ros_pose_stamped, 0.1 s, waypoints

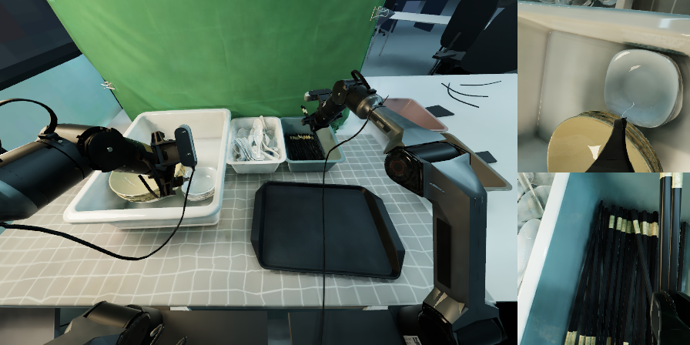R 581 -173 147, 51 11 -85, 23 -97 1, 10. L 310 241 217, 58 -10 -81, -81 -23 -55, 59. Camera 2 37 545, 66 1 -75, -1 -100 -2
right_pose: {position: {x: 0.5809, y: -0.1735, z: 0.1475}, orientation: {x: -0.956, y: -0.115, z: -0.268, w: 0.027}}
right_gripper: {position: 0.0104}
left_pose: {position: {x: 0.3100, y: 0.2407, z: 0.2170}, orientation: {x: -0.736, y: 0.602, z: -0.270, w: 0.150}}
left_gripper: {position: 0.0589}

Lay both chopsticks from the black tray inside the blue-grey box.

right_pose: {position: {x: 0.5915, y: -0.1625, z: 0.0969}, orientation: {x: -0.959, y: -0.111, z: -0.258, w: 0.034}}
right_gripper: {position: 0.0000}
left_pose: {position: {x: 0.3102, y: 0.2411, z: 0.2179}, orientation: {x: -0.736, y: 0.602, z: -0.271, w: 0.150}}
left_gripper: {position: 0.0600}
